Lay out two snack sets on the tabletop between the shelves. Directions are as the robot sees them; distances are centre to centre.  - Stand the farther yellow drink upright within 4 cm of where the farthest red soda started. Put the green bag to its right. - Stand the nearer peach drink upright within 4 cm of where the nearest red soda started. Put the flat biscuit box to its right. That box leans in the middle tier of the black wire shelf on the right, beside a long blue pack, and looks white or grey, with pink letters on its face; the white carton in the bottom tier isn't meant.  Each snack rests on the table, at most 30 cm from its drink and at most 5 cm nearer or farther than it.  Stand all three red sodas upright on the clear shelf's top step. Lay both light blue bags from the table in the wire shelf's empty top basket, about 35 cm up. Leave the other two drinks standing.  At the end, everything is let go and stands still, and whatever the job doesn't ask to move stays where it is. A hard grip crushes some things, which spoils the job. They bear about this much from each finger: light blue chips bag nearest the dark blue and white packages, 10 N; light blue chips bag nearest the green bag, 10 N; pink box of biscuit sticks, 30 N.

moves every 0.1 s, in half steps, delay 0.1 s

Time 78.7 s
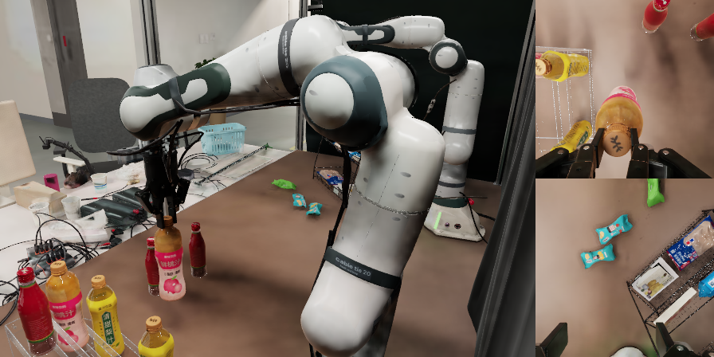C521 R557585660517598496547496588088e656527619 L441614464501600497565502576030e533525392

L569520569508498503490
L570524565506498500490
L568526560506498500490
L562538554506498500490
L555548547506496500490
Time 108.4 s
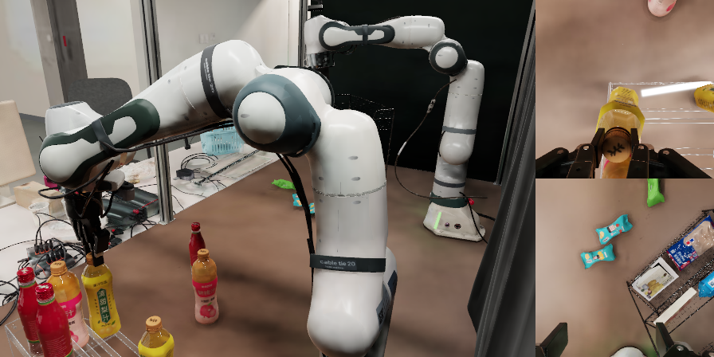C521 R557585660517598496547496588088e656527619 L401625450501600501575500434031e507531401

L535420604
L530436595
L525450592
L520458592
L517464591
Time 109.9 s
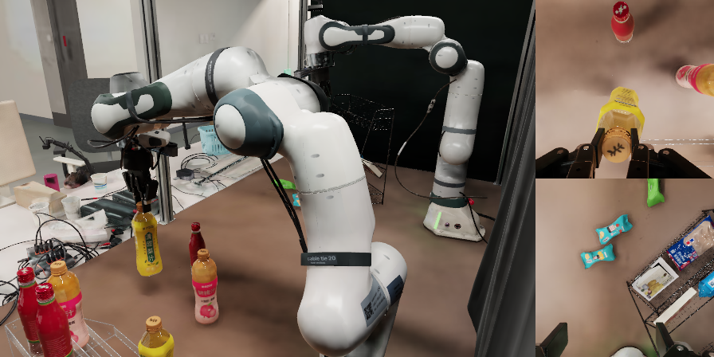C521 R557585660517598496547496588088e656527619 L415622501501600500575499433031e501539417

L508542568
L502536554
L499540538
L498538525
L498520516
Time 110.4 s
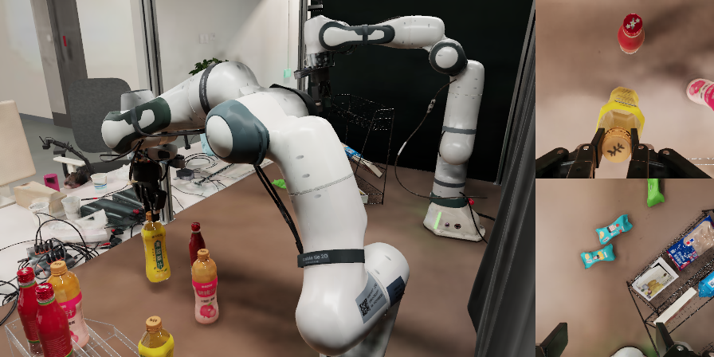C521 R557585660517598496547496588088e656527619 L416634509502600499575498433031e497544423

L500516511
L502514505
L505502504
L506504502
L504502501
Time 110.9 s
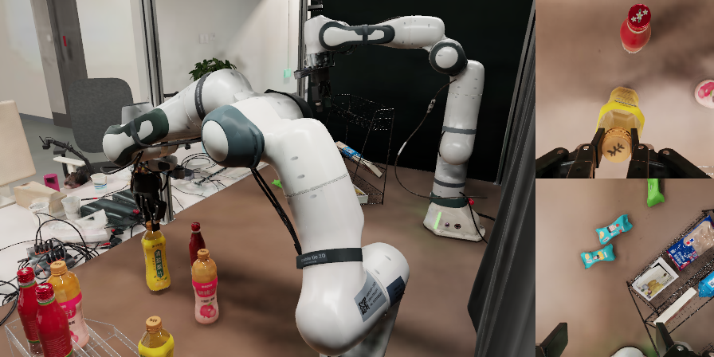C521 R557585660517598496547496588088e656527619 L415641509502600499574498433031e495546424

L504502501
L502498501
L502496501
L500496500
L500496500
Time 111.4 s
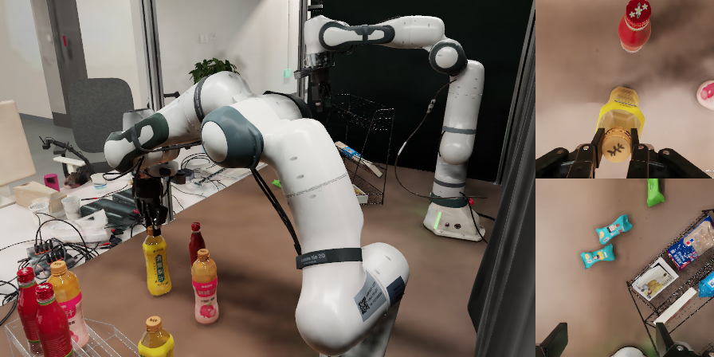C521 R557585660517598496547496588088e656527619 L416644509501600499574498433031e495546424

L500498500
L500496500
hold
hold
hold
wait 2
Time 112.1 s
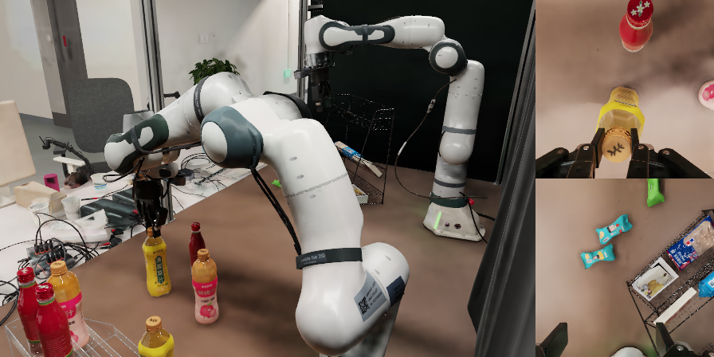C521 R557585660517598496547496588088e656527619 L415645509501600500575499434031e495546424

L503496499
L505496498
L505496498
L505496498
L505496498
L505496498
L505496498
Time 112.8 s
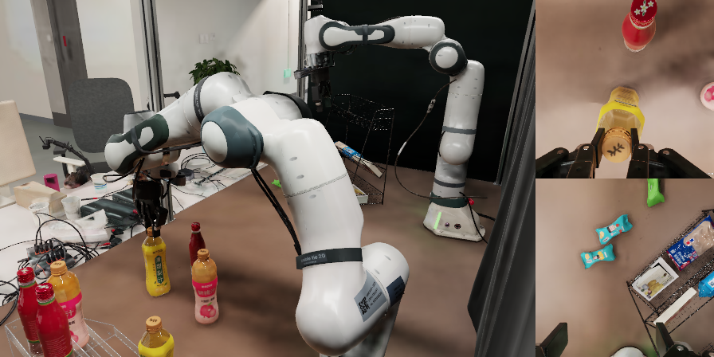C521 R557585660517598496547496588088e656527619 L415645509500600500576500435031e495546424

L505496498
L504496499
L503496499
L503496499
L503496499
L503496499
L503496499
L503496499
L503496499
L503496499
L503496499
L503496499
L503496499
L502496501500500500529
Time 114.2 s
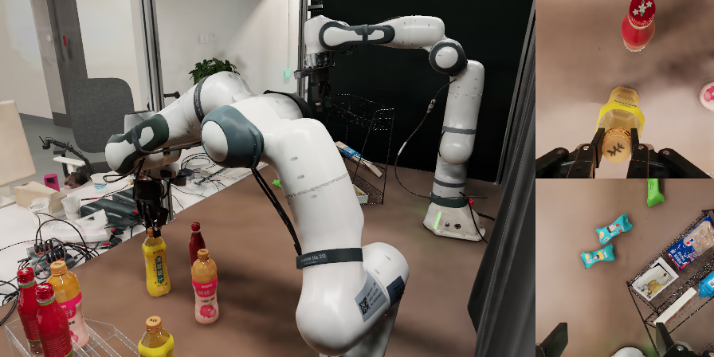C521 R557585660517598496547496588088e656527619 L416645509500600500576500435031e495545424

L502496501500500500529
L500494500500500500529
L500494500498500499522
L503474499498500499510
L502454501
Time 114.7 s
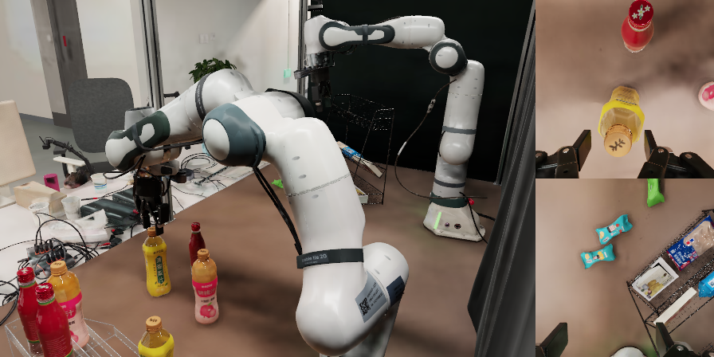C521 R557585660517598496547496588088e656527619 L416642509499600500576501435060e497544423

L519432519
L536418536
L553438553
L564466565
L558492563
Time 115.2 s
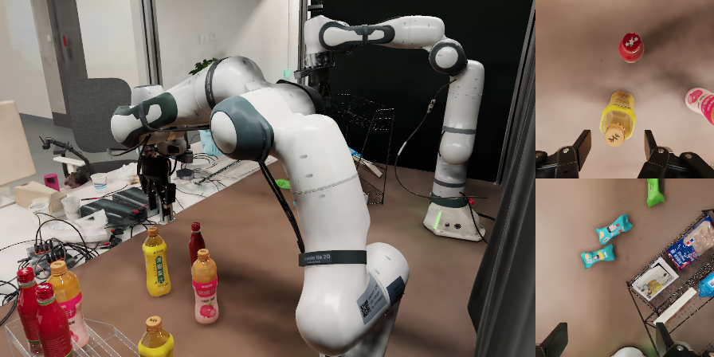C521 R557585660517598496547496588088e656527619 L424626514499600501576501435060e501541422

L558520563
L556534562
L550540558
L545558554
L536568549
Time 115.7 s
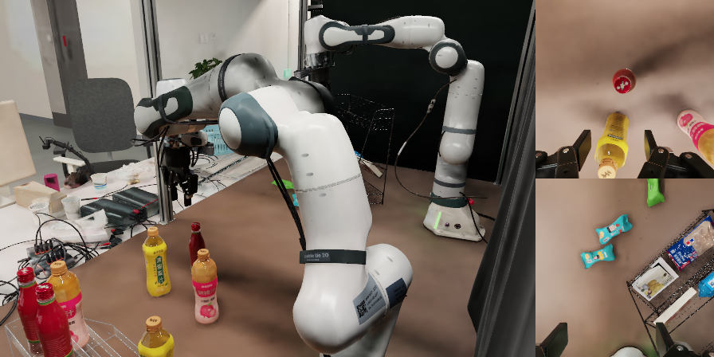C521 R557585660517598496547496588088e656527619 L437627523500600500576500435060e504541424

L526574545
L519570543
L509556535
L501552528
L496550524
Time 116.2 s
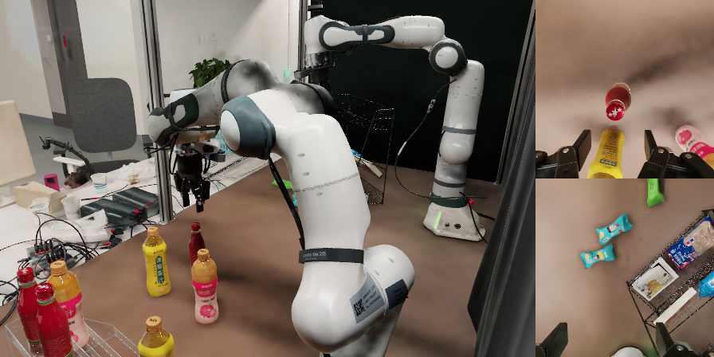C521 R557585660517598496547496588088e656527619 L442634527500600499576499435060e504542427

L495550521
L495550521
L495550521
L495548521
L496548522
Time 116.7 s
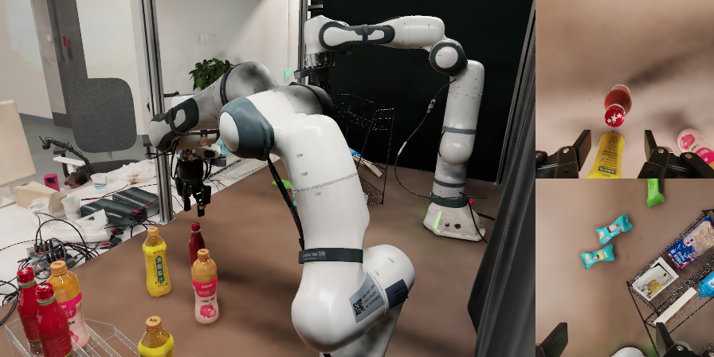C521 R557585660517598496547496588088e656527619 L443638528500600499576499435060e503543427

L496544522
L495538520
L493534519
L493530519
L493530519
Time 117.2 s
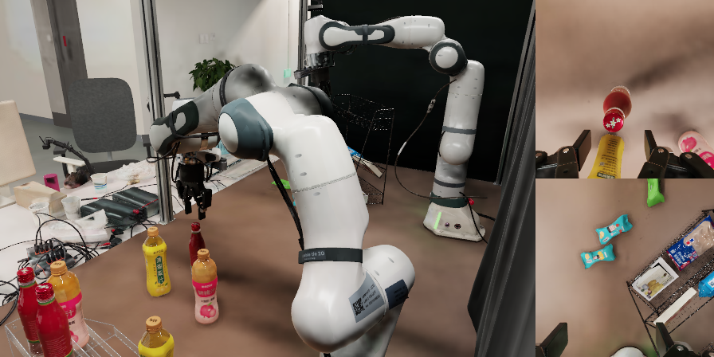C521 R557585660517598496547496588088e656527619 L443640528500600499576499435060e503543428

L493530519
L493530519
L493530519
L493530519
L494526517
L493518513
L491506507
L490496505
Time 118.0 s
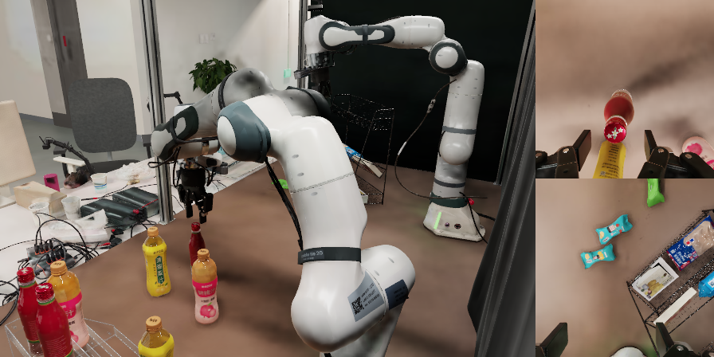C521 R557585660517598496547496588088e656527619 L443645530500600499575499434060e502545430

L490492505
L490494503
L496498501
hold
hold
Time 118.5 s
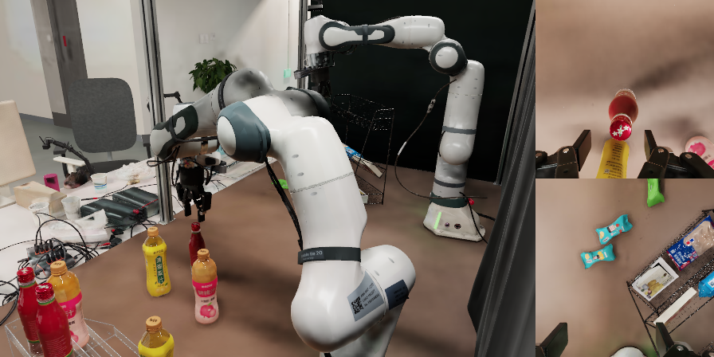C521 R557585660517598496547496588088e656527619 L442643530499600500576501435060e502545430

hold
hold
hold
hold
hold
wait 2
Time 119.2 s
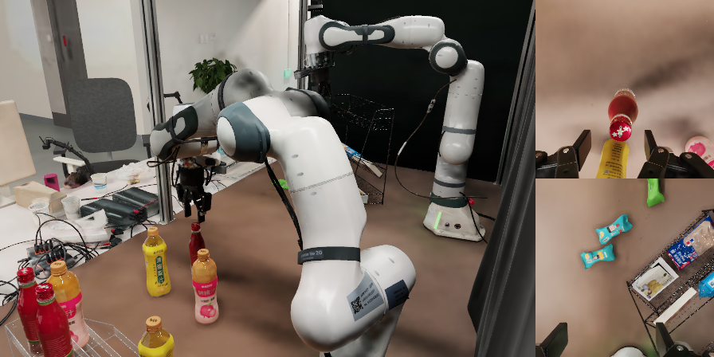C521 R557585660517598496547496588088e656527619 L442644530500600500576500435060e502545430

L503526499
L504552499
L504560499
L502560501
L500540500502500501495
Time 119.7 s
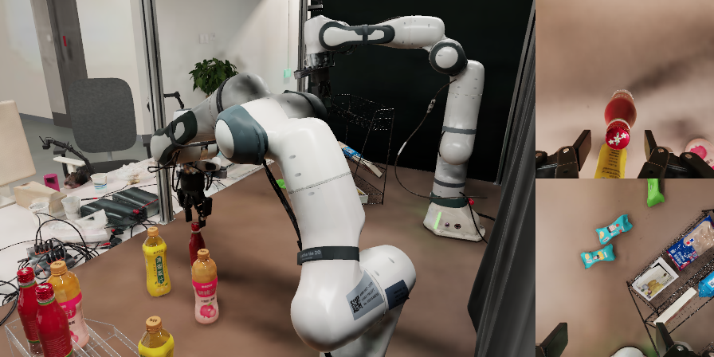C521 R557585660517598496547496588088e656527619 L443650530501600498576498434060e501547432

L501520498504498501495
L501504498503498503490
L501498498503500503495
L501498498503500503491
L501498498503500503495
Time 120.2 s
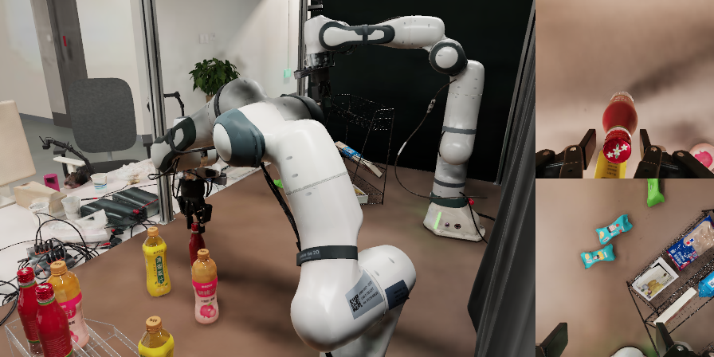C521 R557585660517598496547496588088e656527619 L443653530501600498575498434050e500548433

L501498498503498503490
L501498498503498503494
L501498498503498503460
L501498498503498503460
L501498498503498503461
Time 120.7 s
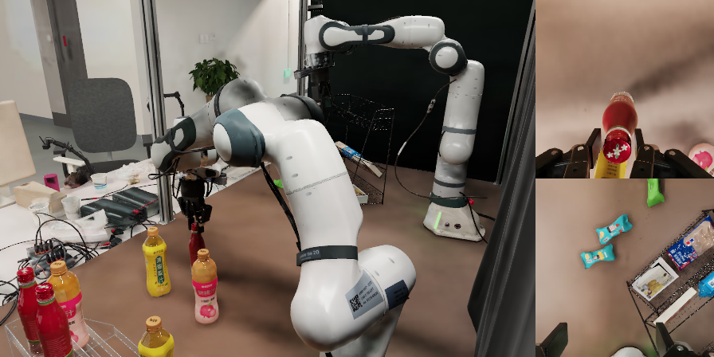C521 R557585660517598496547496588088e656527619 L442653531501600498576498435028e500548433

L501500496504500501473
L505498493502500501473
L505498491502500501473
L503498491
L503498492
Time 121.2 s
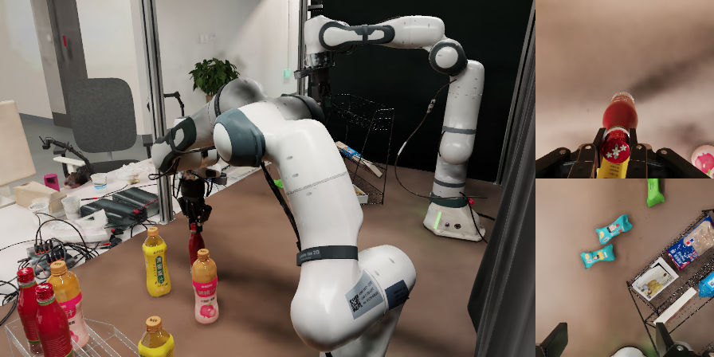C521 R557585660517598496547496588088e656527619 L442653531500600499576499435028e500548432

L503498492
L503498492
L503476492
L503452492
L500426464500490500490
L498408434498482499490
L495404401499472497490
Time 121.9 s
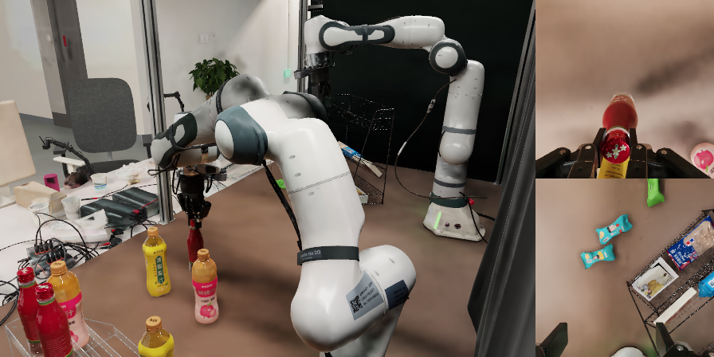C521 R557585660517598496547496588088e656527619 L441646530498600500578501437028e502545429

L496408380499466496490
L500416368500464494490
L507424367501462492490
L513434379503466491490
L517442393503468491490
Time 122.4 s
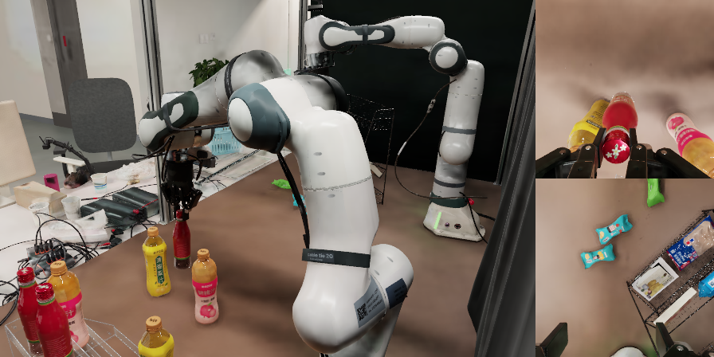C521 R557585660517598496547496588088e656527619 L435631508496600498590502456028e509535417

L519452411503472491490
L519454417503474491490
L515454421505474491490
L514456424505476491490
L513454422505474493490
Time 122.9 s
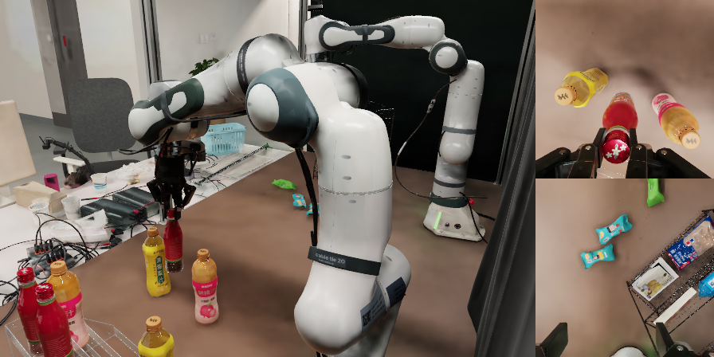C521 R557585660517598496547496588088e656527619 L434623491497600498596502472028e517529407

L513452420505474493490
L514454424505474493490
L515454422505474491490
L513454422507474492490
L513456426507476492490
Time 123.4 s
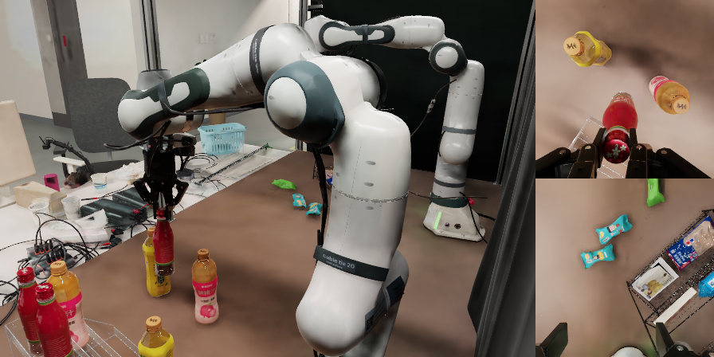C521 R557585660517598496547496588088e656527619 L432615476497600497599503488028e523527399

L511456426506476494490
L512456424506474494490
L513458428506476494490
L511458426506476494490
L510458423506474494490
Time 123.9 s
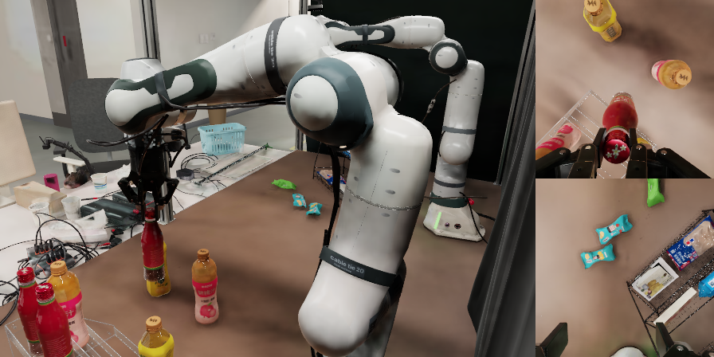C521 R557585660517598496547496588088e656527619 L429608460497600497600503504028e529525392

L509460427506476494490
L507462426506476494490
L508462424506476496490
L508464429504476495490
L507464426504476495490
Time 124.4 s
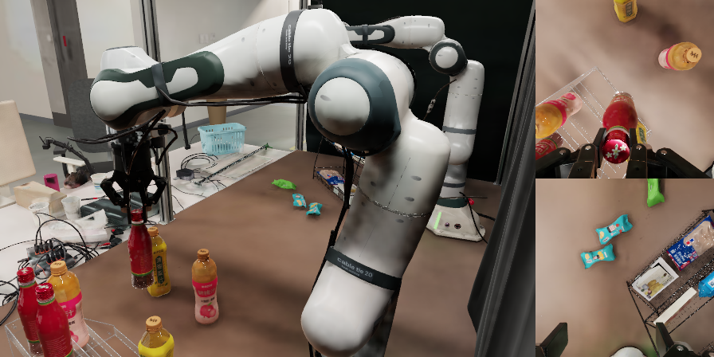C521 R557585660517598496547496588088e656527619 L427602444498600498598502521028e533525387

L504462423504476495490
L503464425503476497490
L500466422503476497490
L499466419503476499490
L500468422501478498490
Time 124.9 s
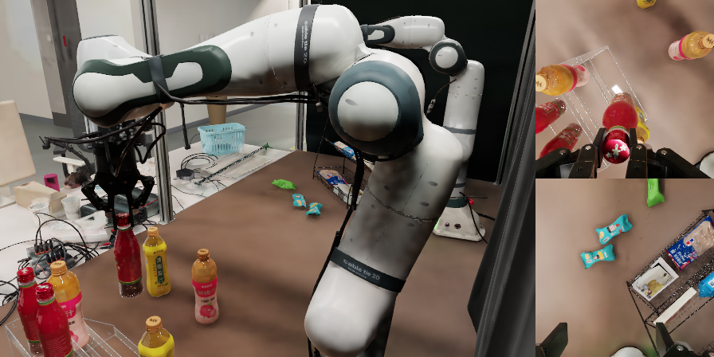C521 R557585660517598496547496588088e656527619 L425597429500600500593500537028e537525384

L497470418501478498490
L497470414499476497490
L495472420498478499490
L493472417498478499490
L491474416500476500490
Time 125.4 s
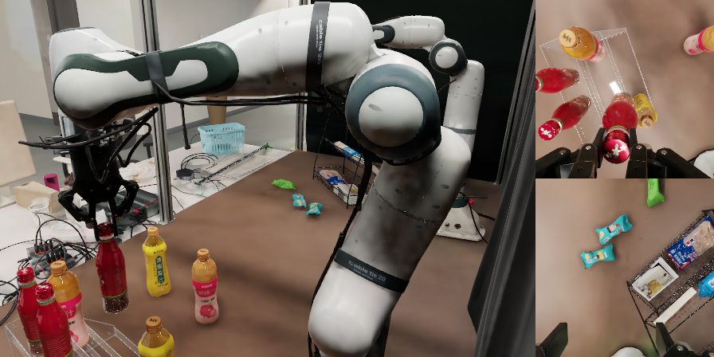C521 R557585660517598496547496588088e656527619 L423594412500600500586500551028e539525382

L493476419501478498490
L490482416499478497490
L488486415499476497490
L488490421499478497490
L485502429499478497490
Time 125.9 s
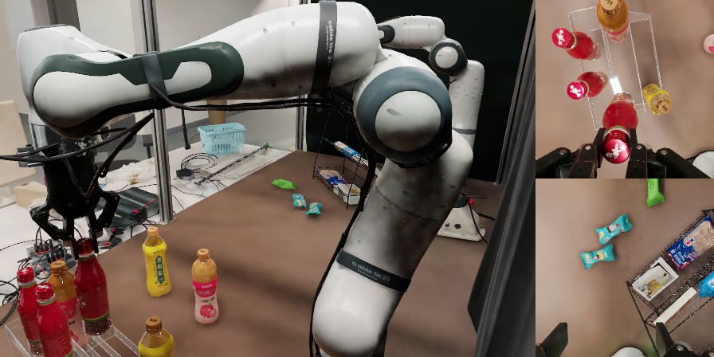C521 R557585660517598496547496588088e656527619 L420594395500600500576500565028e540525380

L482512436498480499490
L481520447498482499490
L479526458498484499490
L481520474498490499490
L484522486498494499490
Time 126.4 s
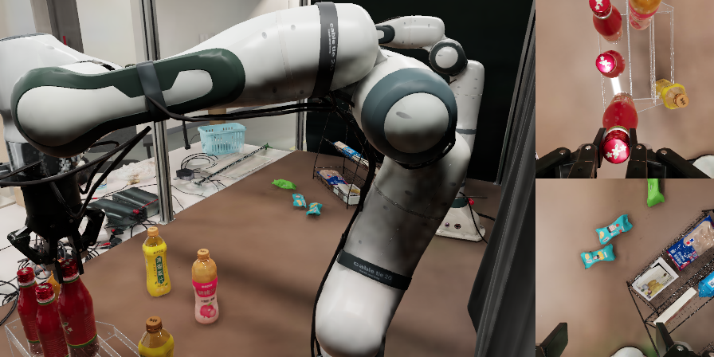C521 R557585660517598496547496588088e656527619 L419598384500600501568499573028e539525380

L486520493
L487520493498496499490
L489520494
L489518494
L489516494
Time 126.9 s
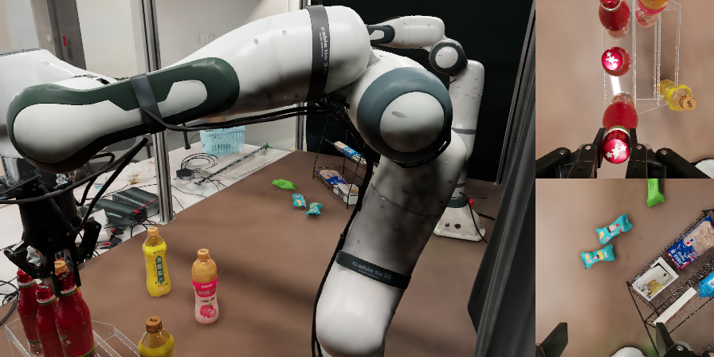C521 R557585660517598496547496588088e656527619 L418602383501600501566499575028e538525380

L489516494497498501490
L489512494
L491508497
L491502497
L491498497
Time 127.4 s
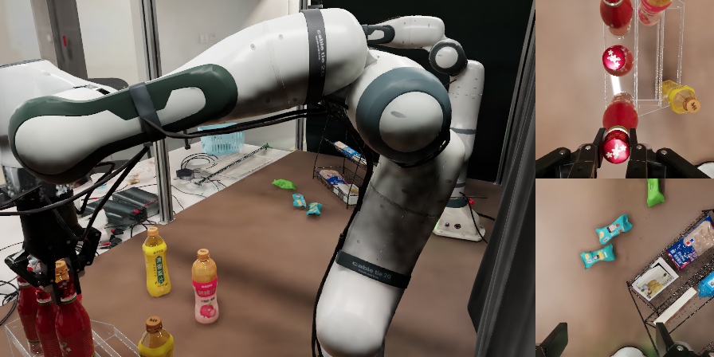C521 R557585660517598496547496588088e656527619 L418604383501600500565499576028e537525380

L491496497
L491496497
L491496497
L492498497
L492498499
L493498502
L495496502
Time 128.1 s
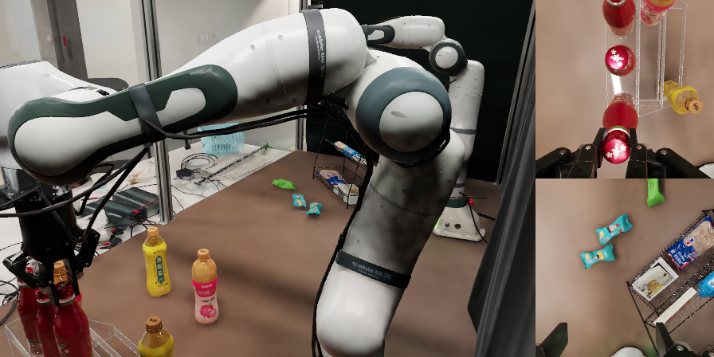C521 R557585660517598496547496588088e656527619 L417605382500600500565500576028e537525380

L495496502
L495496502
L495496502
L495496502
L496496501
L496496501
L496496499
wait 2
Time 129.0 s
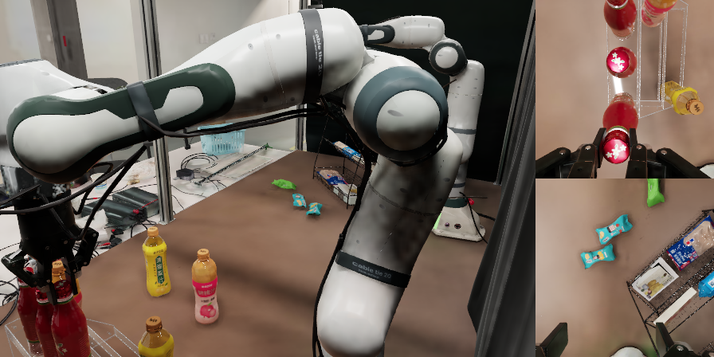C521 R557585660517598496547496588088e656527619 L416604383500600499565501576028e537525381

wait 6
L504506501
L503512503
L501516504
L501520504
L501524504
L501524503
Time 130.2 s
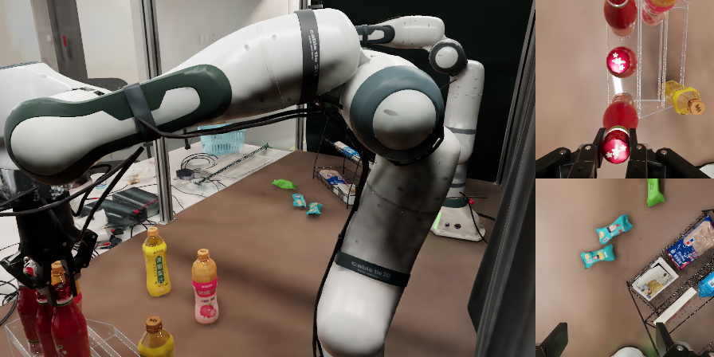C521 R557585660517598496547496588088e656527619 L416606383501600499565500576028e536525381

L501526503
L501526503
L501526503
L501526503
L501528503
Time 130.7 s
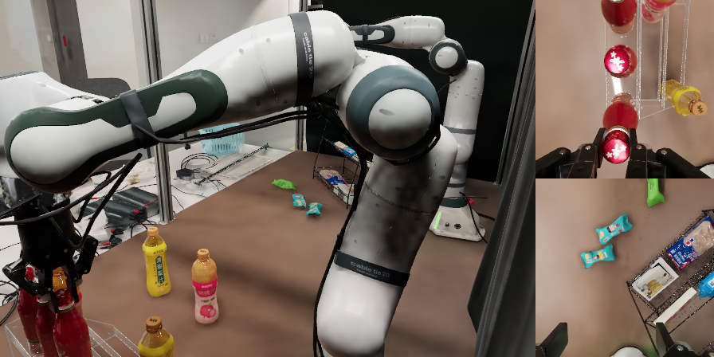C521 R557585660517598496547496588088e656527619 L416609383502600499565500576028e535525381

L501526503
L499528502
L499528502
L499526502
L502526501
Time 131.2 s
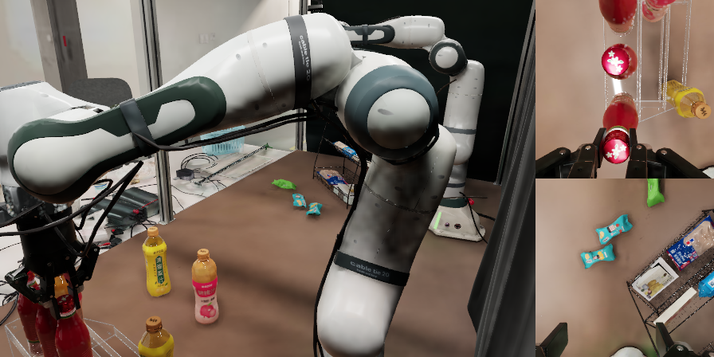C521 R557585660517598496547496588088e656527619 L416612383502600499565500576028e534525382

L502528501
L502526501
L502528501
L499528502
L499526502
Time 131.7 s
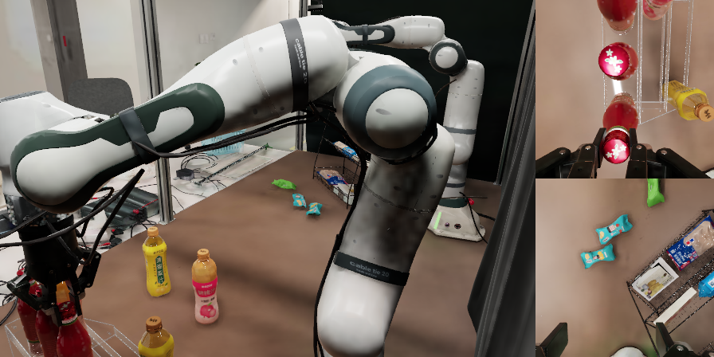C521 R557585660517598496547496588088e656527619 L416615383502600498565500576028e534525382

L500500500500500500490
hold
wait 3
R491524514503498503500 L500500500500500500533
R482548527506498506500 L500500500500500500533
R473572541509496510500 L500498500500500500533
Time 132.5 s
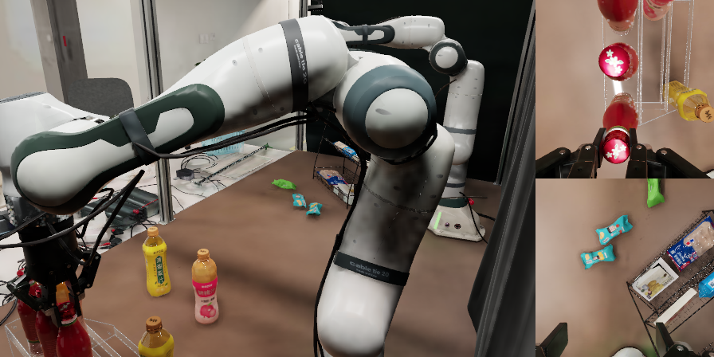C521 R556586660515599496547496588088e656527619 L416615383502600498565500576036e534525382

R473588552512494508500 L500498500500500500524
R479588554513494507500 L502498501500500500511
R481586555514494507500 L502484501
R478584556514494509500 L502470501
R481578553514494509500 L502460501
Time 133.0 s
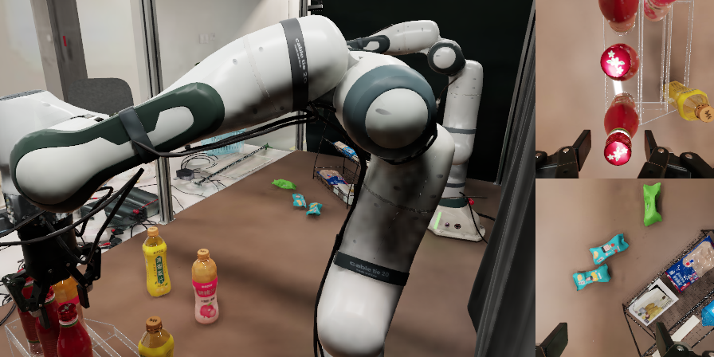C521 R549601668509600502546494589088e655528620 L416613383502600498565500576060e534525382

R481580553514492509500 L504450501
R481582555514492509500 L505444504
R480578550514492507500 L507444505
R479580552514494507500 L506440506
R477582553514492509500 L508438507
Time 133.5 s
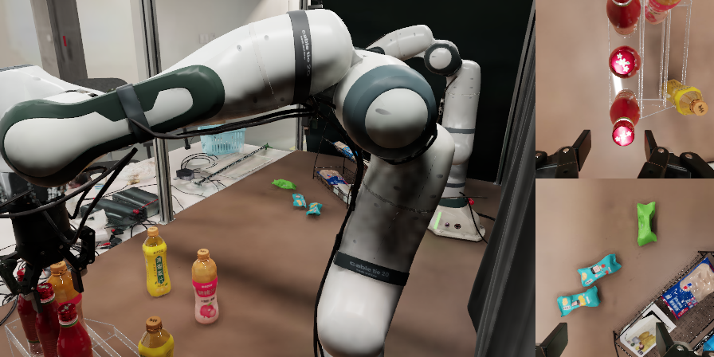C521 R544615676502600509544491589088e652529622 L415604382502600498565500576060e534525382

R479578552514494509500 L510440508
R479580552514494509500 L510446508
R479580554514492507500 L509452510
R480576550514492507500 L509460510
R478578551514492507500 L511474510
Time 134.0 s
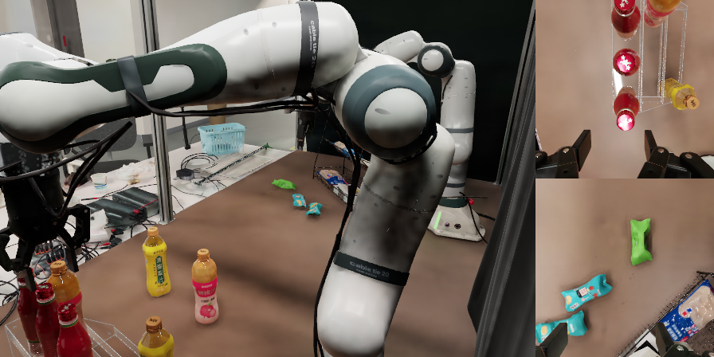C521 R539629685496599516542487590088e647531625 L415595382502600498564500577060e534525382

R475578553514494509500 L511484510
R478574551512494508500 L511492510
R475576553514494509488 L511496510
R474578555514494509488 L511496510
R475574553514494509489 L511496510
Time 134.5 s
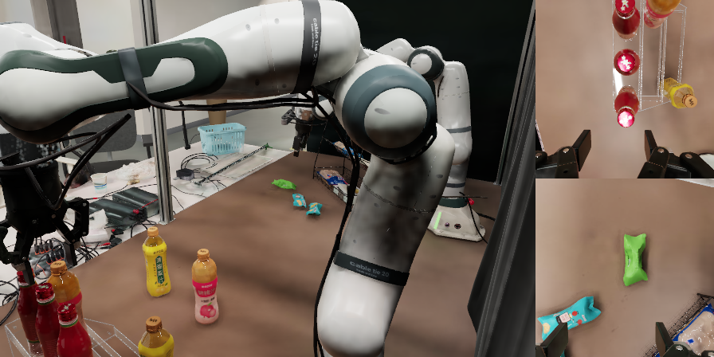C521 R533643694489597522540484590076e640534629 L415593382502600498564500576060e534525382

R473576552514496509500 L510496508
R472576554514496509500 L511498506
R471572551512498508500 L508500503
R469572553511498510500 L508504503
R467566552511498510500 L506506502
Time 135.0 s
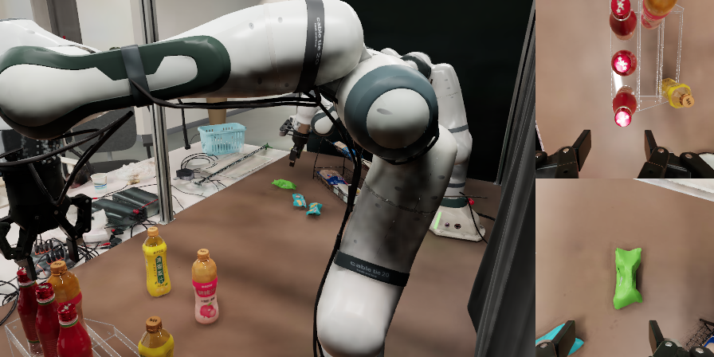C521 R529657702483595528538480590076e633540634 L415592383502600498565500576060e535525382

R467558550512498508500 L506506502
R472548543510498508500 L506506502
R475542534509500505500 L506506502
R481536525507500505500 L506506502
R485530518507502505500 L506506502
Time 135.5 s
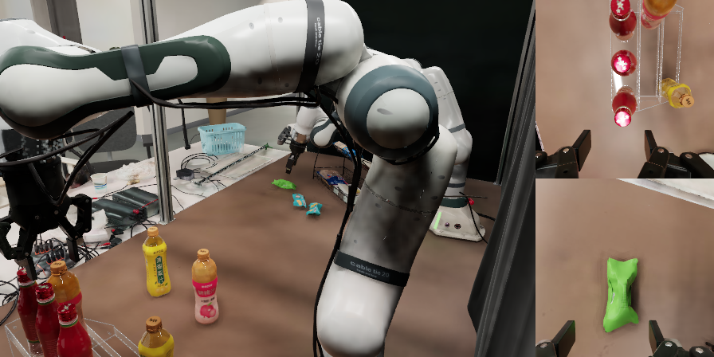C521 R525666708479593531537478590076e626546638 L416592383502600498565500576060e535525382

R488526515505502504500 L504504501
R489522513
R490520511
R490520511
R490520511505500504500
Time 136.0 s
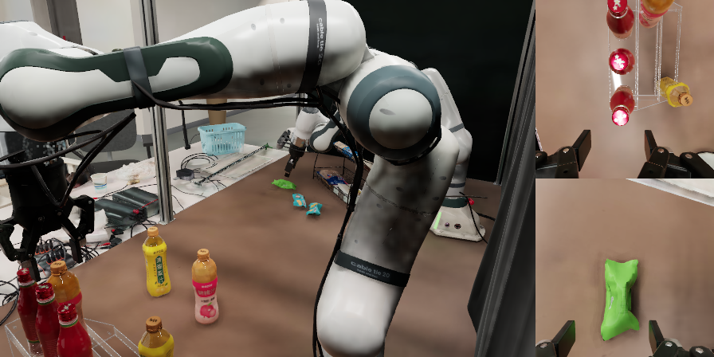C521 R524671710478592532538478590076e624548639 L417593383502600498565500576060e535525381

R490516511505500504500
R492512510
R493508508
R494504506
R494502506
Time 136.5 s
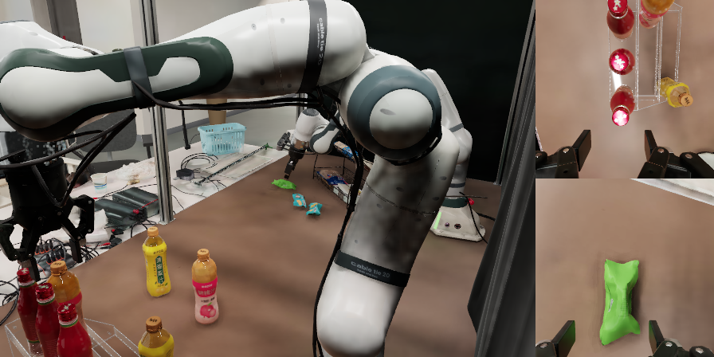C521 R524672710478592532537478590076e623550640 L416593383502600498565500576060e535525381

R494502506
R494502506
R494502504
R494504504
R495504502
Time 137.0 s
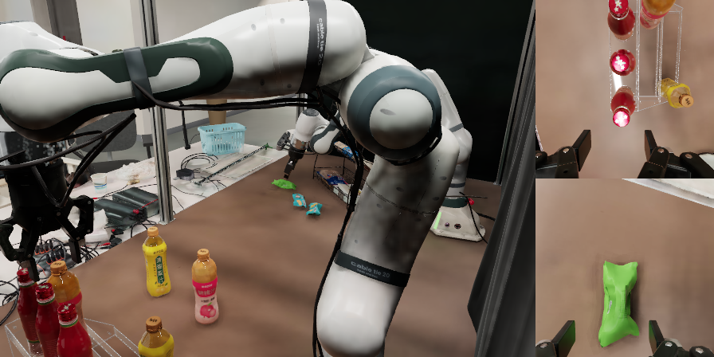C521 R523672711477591533538477590076e623550640 L416593383502600498565500576060e535525381

R497502501
hold
hold
hold
R497506503
R496512505
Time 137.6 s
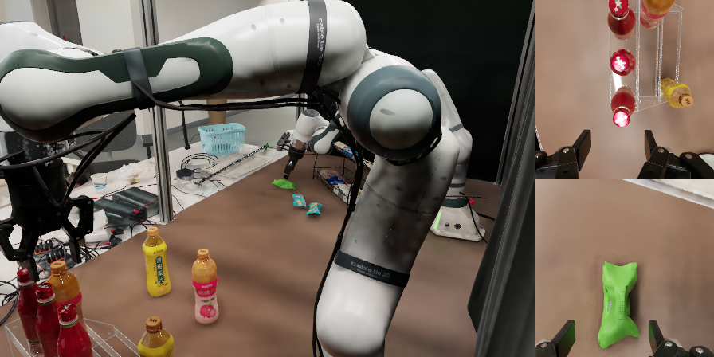C521 R523673711477591534538477590076e622550640 L416593383502600498565500576060e535525381

R494518506500502500500
R493520508
R493520508
R492520510499502502500
R493516508
